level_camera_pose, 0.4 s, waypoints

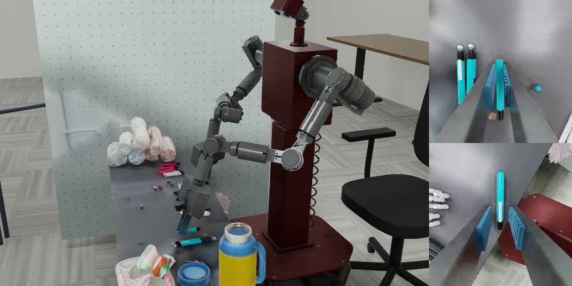R -42 827 1860, -17 97 19, 74 0 67, 23. L -107 827 1437, -32 94 -11, -34 -1 94, 10. Camera 855, 0 34 94, 100 0 0
R490707715483597519574500567023 L473707609468594489466499594010

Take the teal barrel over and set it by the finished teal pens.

R490710715483597519575500566016 L473709609468594489466500594000
